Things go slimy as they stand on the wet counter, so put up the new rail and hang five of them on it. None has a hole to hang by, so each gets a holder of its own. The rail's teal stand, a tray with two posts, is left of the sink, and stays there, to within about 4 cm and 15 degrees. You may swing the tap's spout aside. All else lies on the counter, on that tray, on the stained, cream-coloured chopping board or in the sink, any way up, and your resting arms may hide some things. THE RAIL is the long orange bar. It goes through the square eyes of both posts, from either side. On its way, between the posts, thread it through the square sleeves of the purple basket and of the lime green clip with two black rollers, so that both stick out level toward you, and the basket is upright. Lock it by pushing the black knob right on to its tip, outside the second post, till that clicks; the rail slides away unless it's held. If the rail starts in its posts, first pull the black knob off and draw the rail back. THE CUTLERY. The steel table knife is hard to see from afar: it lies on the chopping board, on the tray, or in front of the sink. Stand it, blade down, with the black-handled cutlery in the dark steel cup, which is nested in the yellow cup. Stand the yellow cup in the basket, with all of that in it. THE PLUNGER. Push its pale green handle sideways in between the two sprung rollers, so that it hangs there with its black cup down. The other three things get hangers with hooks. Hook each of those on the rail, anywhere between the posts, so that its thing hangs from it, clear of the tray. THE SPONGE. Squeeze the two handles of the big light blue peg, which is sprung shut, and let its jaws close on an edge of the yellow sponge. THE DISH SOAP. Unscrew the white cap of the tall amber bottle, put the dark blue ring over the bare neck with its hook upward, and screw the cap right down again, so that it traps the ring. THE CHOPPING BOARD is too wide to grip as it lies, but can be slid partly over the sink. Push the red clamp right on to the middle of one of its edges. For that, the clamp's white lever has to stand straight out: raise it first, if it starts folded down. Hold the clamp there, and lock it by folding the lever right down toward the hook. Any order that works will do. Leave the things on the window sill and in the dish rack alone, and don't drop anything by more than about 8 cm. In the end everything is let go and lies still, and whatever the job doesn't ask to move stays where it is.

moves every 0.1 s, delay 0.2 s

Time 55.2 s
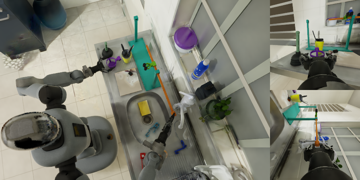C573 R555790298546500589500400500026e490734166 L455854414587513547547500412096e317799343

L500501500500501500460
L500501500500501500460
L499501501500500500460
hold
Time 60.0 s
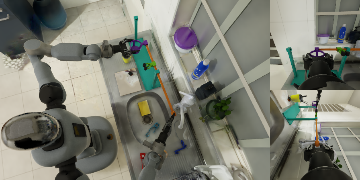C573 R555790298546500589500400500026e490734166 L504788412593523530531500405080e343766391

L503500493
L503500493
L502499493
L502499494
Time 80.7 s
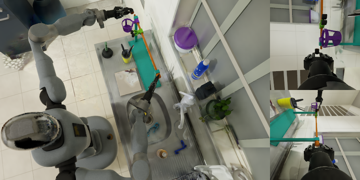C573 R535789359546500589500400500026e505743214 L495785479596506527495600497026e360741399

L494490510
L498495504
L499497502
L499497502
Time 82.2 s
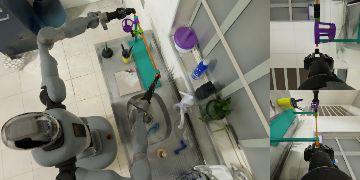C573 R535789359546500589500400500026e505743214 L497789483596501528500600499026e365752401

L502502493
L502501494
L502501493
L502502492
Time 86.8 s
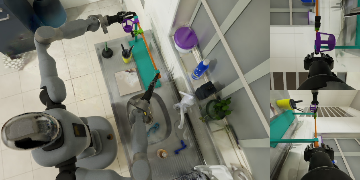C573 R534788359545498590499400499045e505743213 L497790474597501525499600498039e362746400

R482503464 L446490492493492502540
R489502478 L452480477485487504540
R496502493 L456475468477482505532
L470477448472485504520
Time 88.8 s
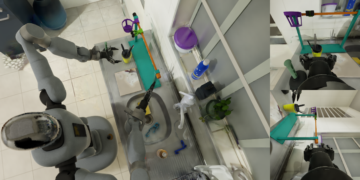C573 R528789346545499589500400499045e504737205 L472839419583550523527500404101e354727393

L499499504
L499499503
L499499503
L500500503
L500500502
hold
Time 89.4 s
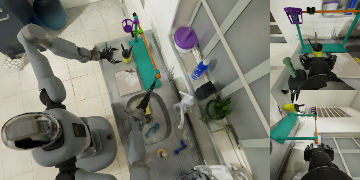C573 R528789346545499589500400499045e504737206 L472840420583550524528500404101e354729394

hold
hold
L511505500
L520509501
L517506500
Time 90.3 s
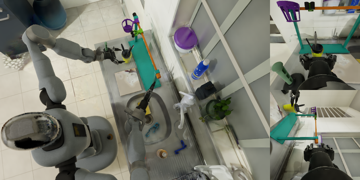C573 R528789346545499589500400499045e504737206 L479844421583550524528500404101e357735397

L507503502
L507504502
L507503502
L507503503
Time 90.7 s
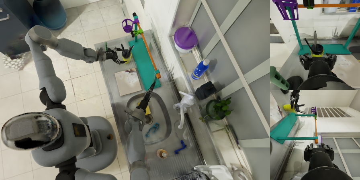C573 R528789346545499589500400499045e504737206 L482846422583550524528500404101e358738398

L507503502
L505502502
L502500501500501500460
L501500500500501500460
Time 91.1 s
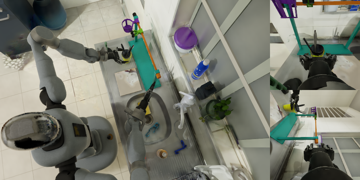C573 R528789346545499589500400499045e504737206 L484847422583550524528500404101e359741399

L501500501500500500460
L500500501500500500460
L500500501500500500460
L500500501500500500460
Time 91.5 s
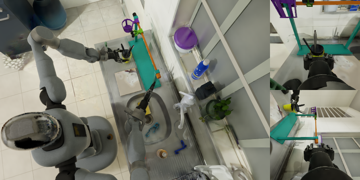C573 R528789346545499589500400499045e504737206 L485847422583550524528499404076e359741399

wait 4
L499482499
L498464499
L489449495
L478449489501502498490
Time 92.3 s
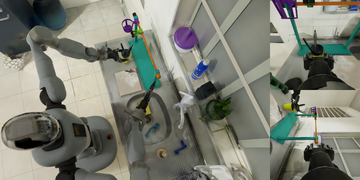C573 R528789346545499589500400499045e504737206 L483844423582551524528499404076e357737397

L468452485
L465453484500502499490
L465453484500502499490
L465453485501502498490e481452454
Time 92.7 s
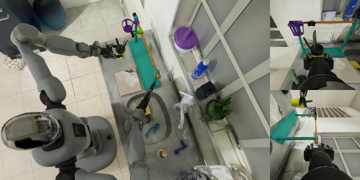C573 R528789346545499589500400499045e504737206 L473823420583550523527500404076e348719387

L474448490e483457452
L481445494499502500490
L493439500
L499437507500502500490
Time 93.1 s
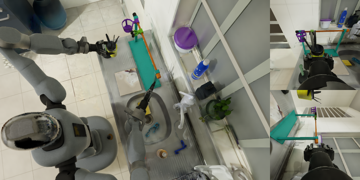C573 R528789346545499589500400499045e504737206 L460803415584550521524499403076e340701369

L510440514499502500490
L519441522500500500490
L525447528500500501490
L528450532500500501490
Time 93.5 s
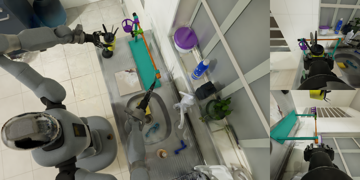C573 R528789346545499589500400499045e504737206 L461780418584551517522496403076e337694357

L531458539500498501490
L532463544501498501490
L532478549502498500490
L531489555503496499490
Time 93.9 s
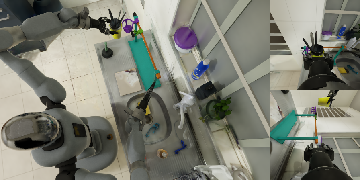C573 R528789346545499589500400499045e504737206 L473763431583554516523494403076e344692363

L529508553504496498490e525523539
L528516552505497496490e522530540
L516512529503498498490
L504499511
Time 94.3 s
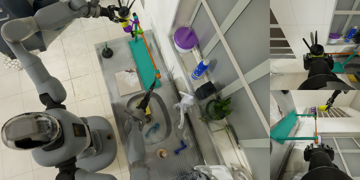C573 R528789346545499589500400499045e504737206 L486762451583552522527498404076e356697376

L502491501
L501496501
L501497501
L501497500
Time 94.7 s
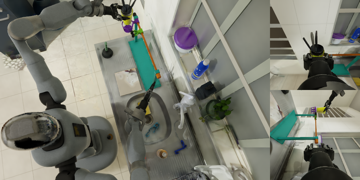C573 R528789346545499589500400499045e504737206 L488765456583551524528499404076e359701381

L500497500
L500498500
hold
hold
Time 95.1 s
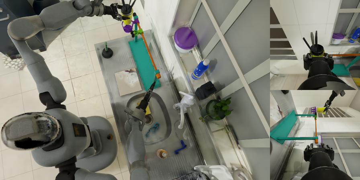C573 R528789346545499589500400499045e504737206 L488764456583551524528500404076e359700381

hold
L500502499
L500505498
L500507498
L500508498
L499509497
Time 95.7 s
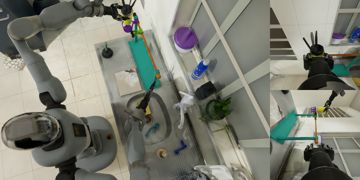C573 R528789346545499589500400499045e504737206 L489765455583550524528500404076e359701381

L499508498499500499490
L500508499
L500509499
L500509499
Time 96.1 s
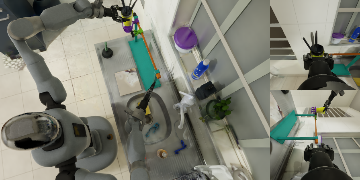C573 R528789346545499589500400499045e504737206 L489767455583550524528500404076e358701381

L499509500
L499509500
L500508500
L500508500
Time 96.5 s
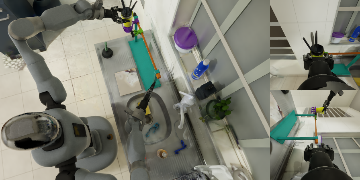C573 R528789346545499589500400499045e504737206 L488770454583550524528499404076e358702382

L500510500
L499510500
L499510500
L500510500
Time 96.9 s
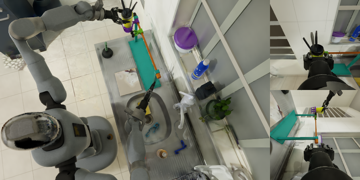C573 R528789346545499589500400499045e504737206 L489772454584549524528499404076e358703383

L500510500
L499510500
L499510500
L499510499
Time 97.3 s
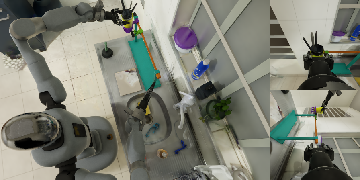C573 R528789346545499589500400499045e504737206 L489774455584549524528499404076e358704384

L500510499
L500511500
L499510500
L499510500
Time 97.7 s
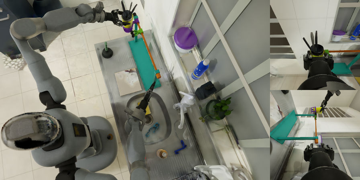C573 R528789346545499589500400499045e504737206 L489777454584549524528499404076e359705384

L500510500
L499510500
L499510500
L500510500
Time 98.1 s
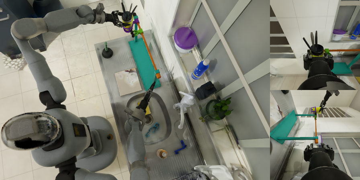C573 R528789346545499589500400499045e504737206 L489779455584549524528499404076e359706385

L499511499
L499510499
L499510500
L500510500
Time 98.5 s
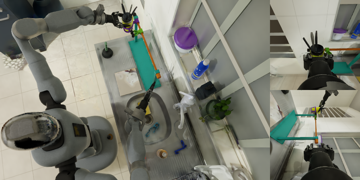C573 R528789346545499589500400499045e504737206 L489782455584549524528499404076e359707386

L499508500
L500500500500500500490
hold
hold
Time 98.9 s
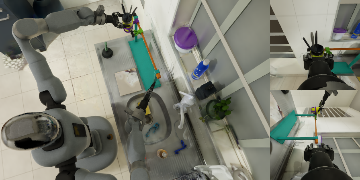C573 R528789346545499589500400499045e504737206 L489782455584549524528500404076e359707386

hold
L500501500500500500527
L499501500500500500527
L499501500500500500523
L498503500500500501507
L483494495
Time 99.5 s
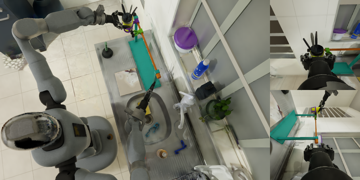C573 R528789346545499589500400499045e504737206 L489782455584548524528500404098e359707385

L468484490
L461479489498501498460
L460484487497502496460
L450496487491505488460
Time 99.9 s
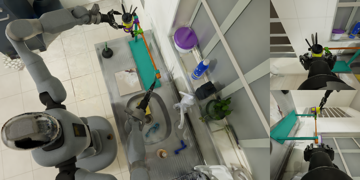C573 R528789346545499589500400499045e504737206 L480777452584548524527500404096e354703381

L442504485486509480470
L437518490489505481481
L440521490493501482491
L445527484498495484500e470523489
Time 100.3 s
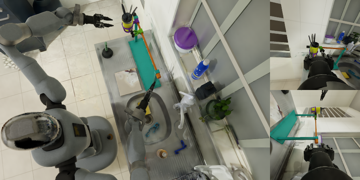C573 R528789346545499589500400499045e504737206 L459775446594532509515482403046e341706374

L449533482502490486500e469521485
L459540474506483490500
L467547472509477494500
L484555468508477500500e460543475
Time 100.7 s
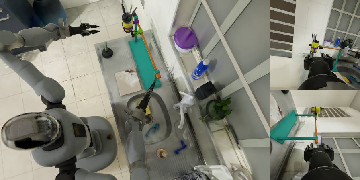C573 R528789346545499589500400499045e504737206 L436785441597510520522481404041e328716370

L497559475506477504500e458561477
L505560486503482508500e480551498
L509566490499486511500e500539517
L513565495495493511500
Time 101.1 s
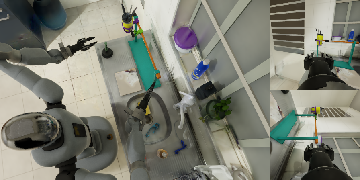C573 R528789346545499589500400499045e504737206 L428808434586509550551495414041e317729364

L511563500493496512500
L504537502496498508500e508515513
L502510499e498508499
L498501501
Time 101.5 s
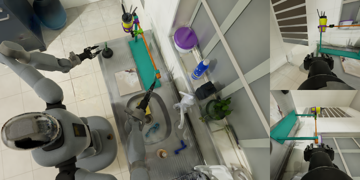C573 R528789346545499589500400499045e504737206 L432833432577525559561499420041e321740373

hold
hold
L509504505501500501500
L516506510502500501500
L516503507e498520501
